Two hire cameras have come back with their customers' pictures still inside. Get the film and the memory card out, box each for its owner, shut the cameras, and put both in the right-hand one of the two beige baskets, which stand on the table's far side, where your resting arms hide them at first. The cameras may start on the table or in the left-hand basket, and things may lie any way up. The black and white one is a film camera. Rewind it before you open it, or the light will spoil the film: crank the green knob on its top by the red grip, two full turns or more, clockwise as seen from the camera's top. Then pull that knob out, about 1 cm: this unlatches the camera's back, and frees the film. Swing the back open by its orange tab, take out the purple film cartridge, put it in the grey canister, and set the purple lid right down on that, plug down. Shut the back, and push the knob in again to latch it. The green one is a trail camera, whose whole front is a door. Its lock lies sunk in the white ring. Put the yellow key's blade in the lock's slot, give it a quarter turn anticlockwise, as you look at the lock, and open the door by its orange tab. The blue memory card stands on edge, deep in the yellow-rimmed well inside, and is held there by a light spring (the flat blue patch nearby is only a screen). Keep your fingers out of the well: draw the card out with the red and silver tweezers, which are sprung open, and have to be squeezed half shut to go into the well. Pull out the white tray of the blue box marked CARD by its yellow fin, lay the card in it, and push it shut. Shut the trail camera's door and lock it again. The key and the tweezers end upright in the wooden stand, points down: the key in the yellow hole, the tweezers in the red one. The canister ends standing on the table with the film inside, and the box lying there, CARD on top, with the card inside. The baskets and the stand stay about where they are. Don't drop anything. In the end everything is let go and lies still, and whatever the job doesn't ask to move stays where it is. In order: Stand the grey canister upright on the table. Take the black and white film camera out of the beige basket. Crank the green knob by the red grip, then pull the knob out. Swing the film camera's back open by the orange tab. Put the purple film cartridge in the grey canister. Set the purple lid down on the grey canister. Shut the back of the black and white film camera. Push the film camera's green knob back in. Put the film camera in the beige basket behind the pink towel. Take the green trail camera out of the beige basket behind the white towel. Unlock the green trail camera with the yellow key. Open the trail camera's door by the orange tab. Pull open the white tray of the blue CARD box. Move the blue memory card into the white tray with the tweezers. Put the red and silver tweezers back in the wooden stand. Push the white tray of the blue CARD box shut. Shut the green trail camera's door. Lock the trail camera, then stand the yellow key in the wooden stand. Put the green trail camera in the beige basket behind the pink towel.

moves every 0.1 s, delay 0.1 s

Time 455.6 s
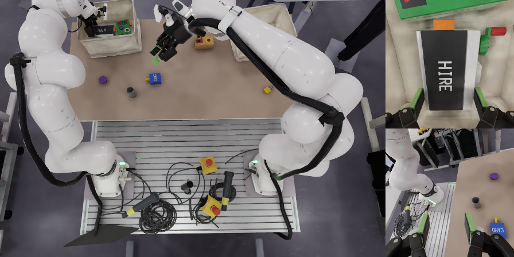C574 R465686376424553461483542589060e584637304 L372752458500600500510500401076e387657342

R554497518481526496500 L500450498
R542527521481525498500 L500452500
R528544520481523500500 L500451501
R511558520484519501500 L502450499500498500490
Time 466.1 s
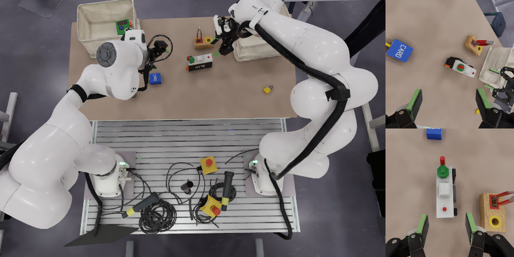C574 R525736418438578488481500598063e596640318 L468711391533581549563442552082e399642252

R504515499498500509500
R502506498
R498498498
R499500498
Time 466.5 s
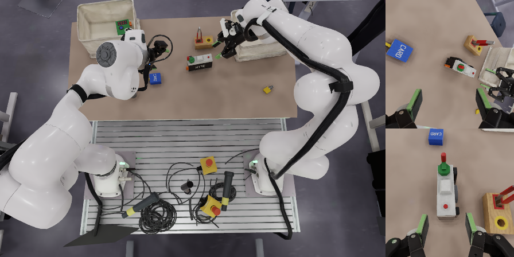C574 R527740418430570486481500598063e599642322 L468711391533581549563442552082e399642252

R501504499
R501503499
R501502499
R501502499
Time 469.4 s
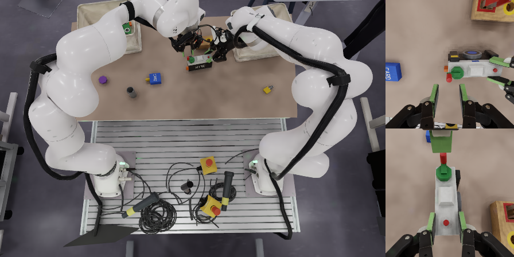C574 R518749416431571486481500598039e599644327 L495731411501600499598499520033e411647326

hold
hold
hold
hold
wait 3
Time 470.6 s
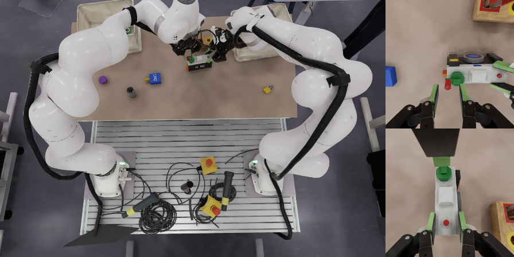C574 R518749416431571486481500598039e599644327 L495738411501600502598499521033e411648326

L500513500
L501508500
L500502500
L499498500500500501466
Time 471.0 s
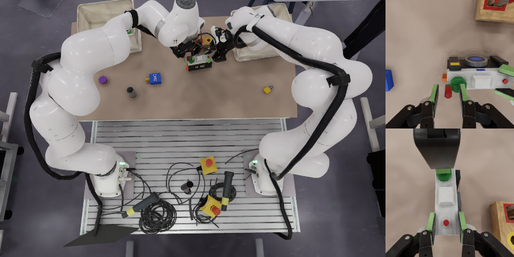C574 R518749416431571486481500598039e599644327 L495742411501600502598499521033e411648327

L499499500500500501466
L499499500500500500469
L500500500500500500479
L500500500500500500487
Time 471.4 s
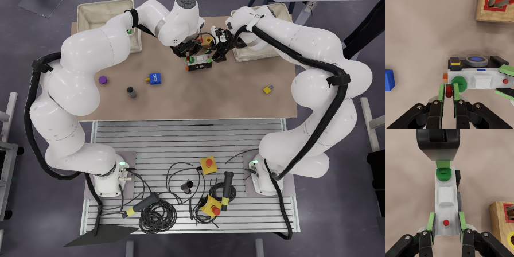C574 R518749416431571486481500598039e599644327 L495742411500600502598500521012e411648327

L500500499500500500488
L500500503500500500488
L500500506
L504500512
L507500514
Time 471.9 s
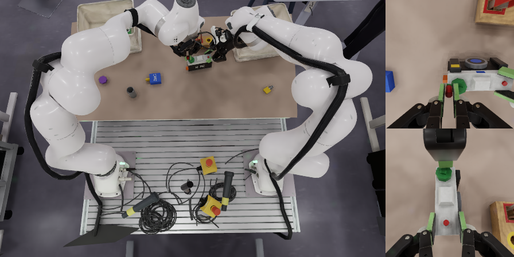C574 R518749416431571486481500598039e599644327 L495742413500600502598499521012e412649328

L513500510
L515500506
L515500499
L514500494
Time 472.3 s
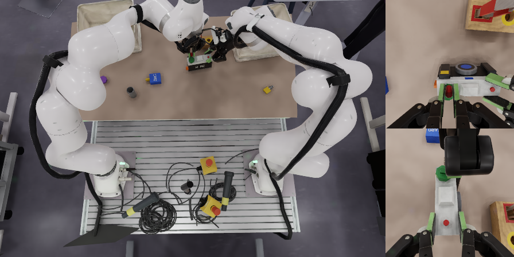C574 R518749416431571486481500598039e599644327 L500742416500600502598499521012e414652333

L509500489
L506500486
L499501484
L494501483
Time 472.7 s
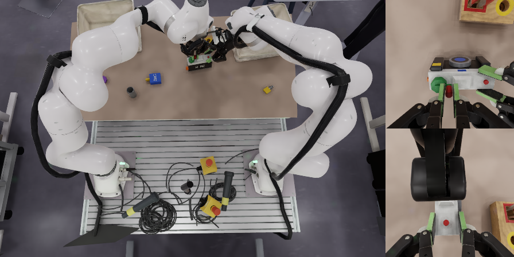C574 R518749416431571486481500598039e599644327 L504742412500600502598500521012e415652332

L488501487
L484501492
L483501500
L482501505
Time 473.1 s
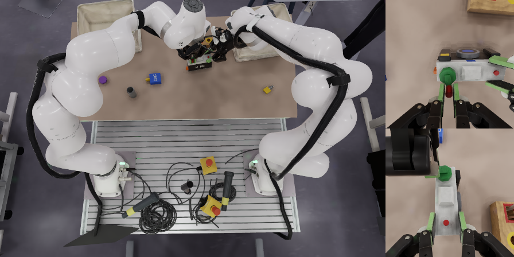C574 R518749416431571486481500598039e599644327 L500742407500600502598500521012e413649327

L487500512
L491500516
L500500516
L505500515
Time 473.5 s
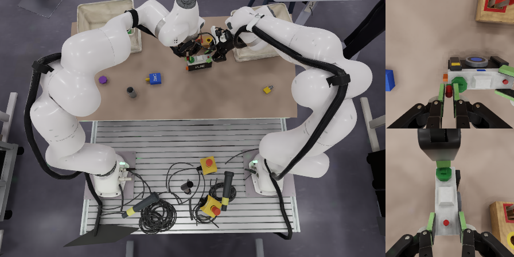C574 R518749417431571486481500598039e599644327 L495742412500600502598499521012e412648327

L511500512
L514500508
L516500501
L515500496
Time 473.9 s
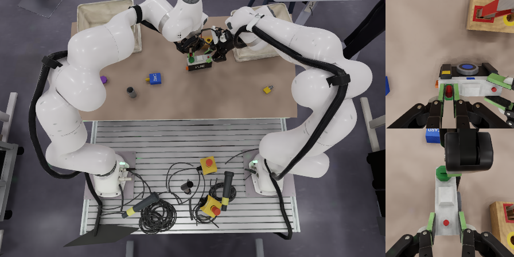C574 R518749417431571486481500598039e599644327 L500742416500600502598499521012e414652332

L511500491
L508500488
L502500485
L498501482
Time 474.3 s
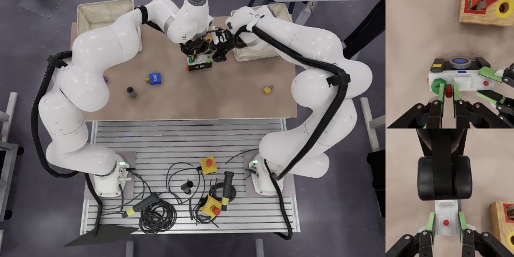C574 R518749417431571486481500598039e599644327 L504742413500600502598500521012e416652332

L491501485
L486501489
L483501496
L481501502
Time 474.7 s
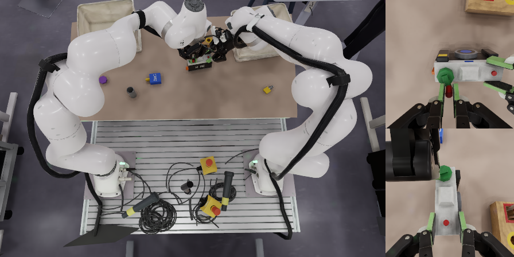C574 R518749416431571486481500598039e599644327 L501742408500600502598500521012e414649327

L484500509
L488500514
L497500516
L503500516
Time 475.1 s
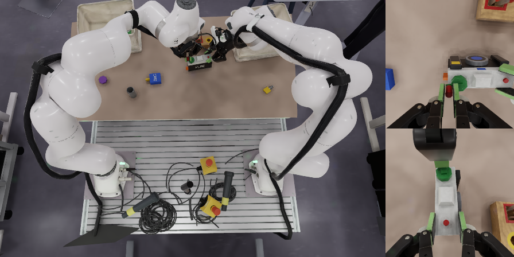C574 R518749416431571486481500598039e599644327 L495742411500600502598500521012e412648326

L509500514
L512500510
L508500505
L506500502
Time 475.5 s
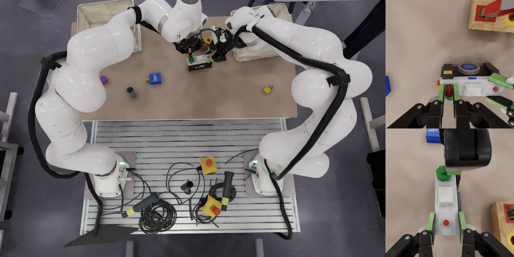C574 R518749416431571486481500598039e599644327 L498742416500600502598499521012e414651331

L505500501
L504500501
hold
L498500501
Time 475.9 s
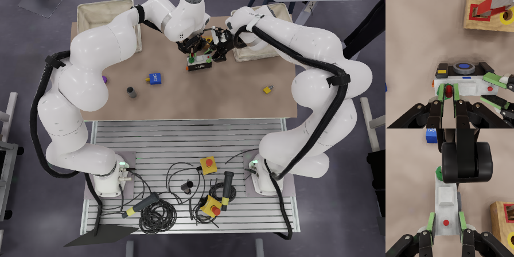C574 R518749416431571486481501598039e599644327 L501742416500600502598499521012e415653332

L498497501
L499493501
L499490501
L499488501
L499492500
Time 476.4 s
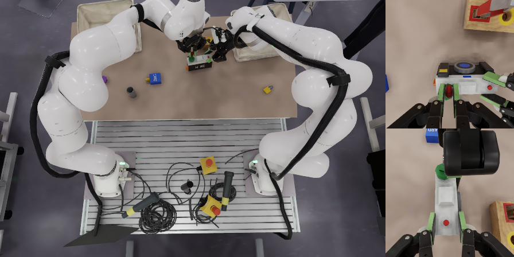C574 R518749416431571486481500598039e599644327 L500740416500600502598500521012e415652332

L499496500
hold
hold
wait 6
L501499501500500500522
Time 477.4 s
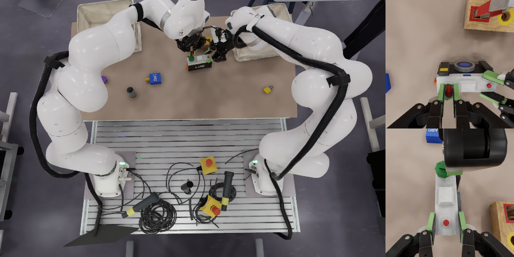C574 R518749416431571486481500598039e599644327 L500739416500600502598500521012e415652331

L501499501500500500522
L501499501500500500521
L499504497499500500513
L499491497499500500470
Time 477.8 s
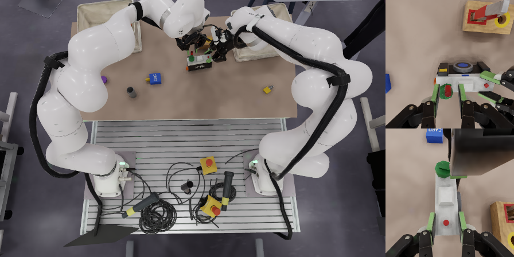C574 R518749416431571486481500598039e599644327 L500737417500600502598499521031e415652331

L499474498500500500466
L480474496499507488469
L463489492498514476479
L456528496500514470488
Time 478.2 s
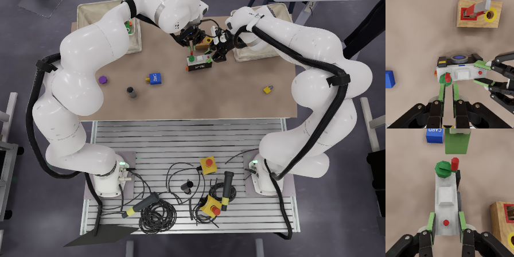C574 R518749416431571486481500598039e599644327 L497728416512599501598488513006e412648326

L474549493501513472500
L502539491500508483500
L501535498501505489500
L502537499501506490500
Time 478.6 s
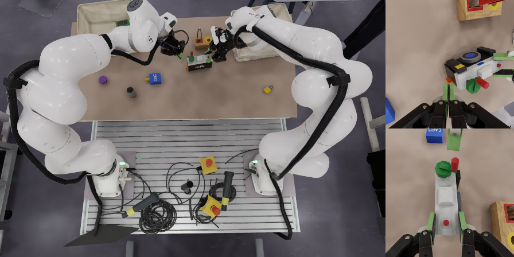C574 R518749416431571486481500598039e599644327 L487742414542591499591458498000e403642318

L507546497500503491500
L509537499500501496500
L516514499
L512512497
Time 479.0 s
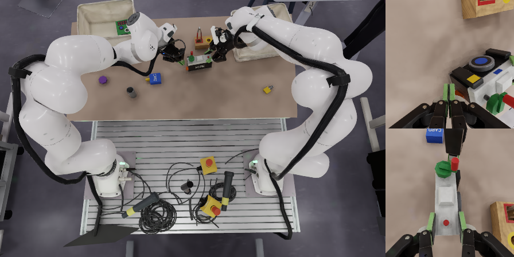C574 R518749416431571486481500598039e599644327 L489756414551586499586449494000e401645325

L504512500
L502507500
L502501489500495501500
L502501477499491501500
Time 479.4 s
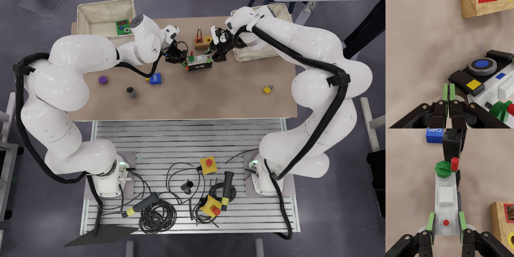C574 R518749416431571486481500598039e599644327 L491759414550586499586450495000e402646326

L504502465500488500500
L505502464500487500500
L510503465500488500500
L515503466500490500500
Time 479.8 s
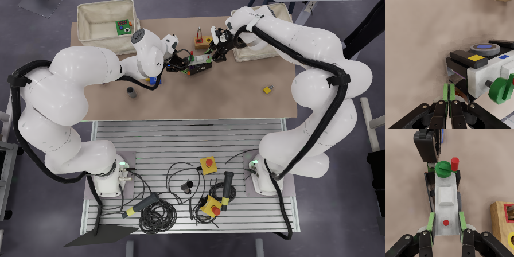C574 R518749416431571486481500598039e599644327 L493759402550586508586450510000e405642316

L518502468500488499500
L518502470500486500500
L522502472500486500500
L525502474500486500500
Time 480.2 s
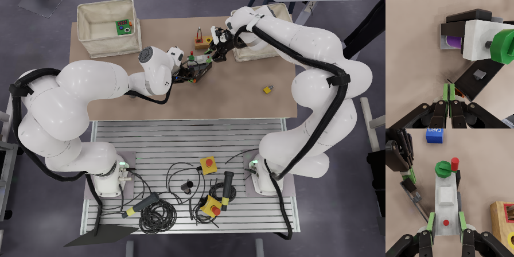C574 R518749416431571486481500598039e599644327 L501759390548586517582449525000e409639308

L524503480500487500500
L523503484500488501500
L515503491499493501500
L513503494499494501500
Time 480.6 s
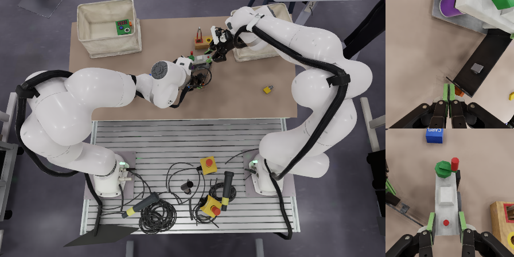C574 R518749416431571486481500598039e599644327 L511759383545586525577449539000e413640307

L515503493499494500500
L512503494500496500500
L504504498
L498504501
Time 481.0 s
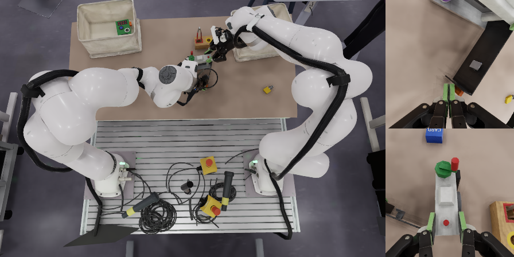C574 R518749417431571486481500598039e599644327 L515759381543586528574449544000e415640307

L500503498
L501503498
L501503498
L501503498
L501503498
L501503498
L501503498
L501502499
hold
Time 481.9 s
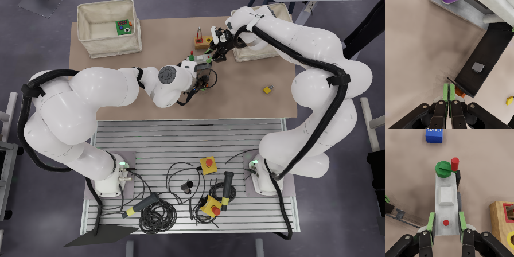C574 R518749417431571486481500598039e599644327 L515760381543586528574449544000e415640307

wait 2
L493491497
L486481495
L484473497504501505538
L489480499506501507538
